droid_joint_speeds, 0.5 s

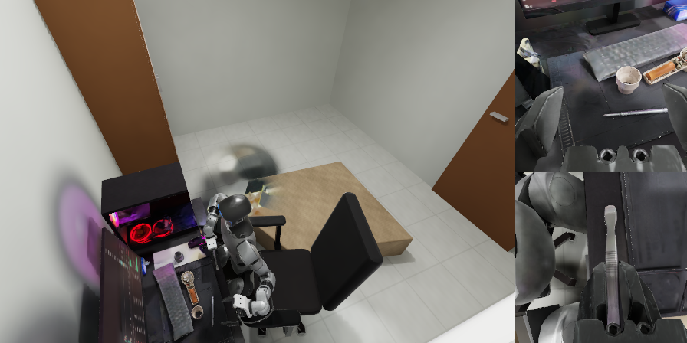R joints -3 -54 44 -40 13 36 34, 129 -49 42, 6 67 -74, 100 -10 -1, 11. L joints 19 22 71 -36 -16 48 -83, 173 282 182, 90 -35 -28, -35 -94 5, 84. Camera 188 689 1372, -29 -67 -69, -92 40 0

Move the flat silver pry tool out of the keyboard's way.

[-0.02, 0.00, 0.00, 0.02, 0.01, -0.02, 0.01, 1.00, 0.00, 0.00, 0.00, 0.00, 0.00, 0.00, 0.00, 0.00]
